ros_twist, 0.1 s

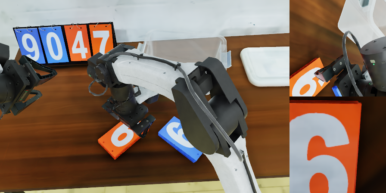R 282 58 74, -1 -6 -100, -67 -74 6, 98. L 267 245 270, 66 -47 -59, 19 -65 73, 74. Camera -118 -8 700, 63 3 -78, 2 -100 -3

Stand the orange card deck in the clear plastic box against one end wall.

right_twist: {linear: {x: -0.001, y: 0.025, z: -0.021}, angular: {x: 0.02, y: 0.07, z: -0.02}}
right_gripper: {position: 0.098}
left_twist: {linear: {x: 0.002, y: -0.001, z: -0.004}, angular: {x: -0.03, y: -0.01, z: 0.02}}
left_gripper: {position: 0.073}
